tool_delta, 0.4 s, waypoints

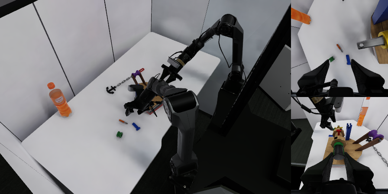R 97 825 768, -67 43 -60, -67 1 75, 30. L -64 836 567, -48 88 -4, 80 45 40, 65. Camera 937, 0 78 62, 100 0 0

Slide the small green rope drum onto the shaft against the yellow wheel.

R500500500500500500486 L457451554476482430501
